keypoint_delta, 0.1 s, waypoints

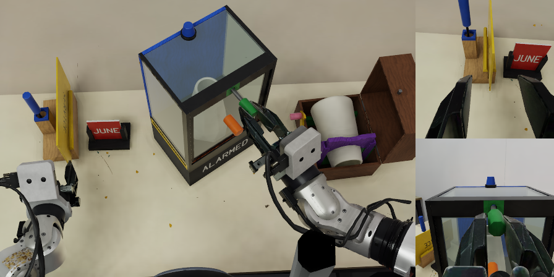R 69 602 341, -58 -17 80, 81 0 59, 13. L -241 746 310, -13 41 90, 99 -1 14, 40. Camera 875, 1 90 44, 100 -1 0

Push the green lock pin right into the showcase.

R498498503511501507489501491 L499499500497501499505501501
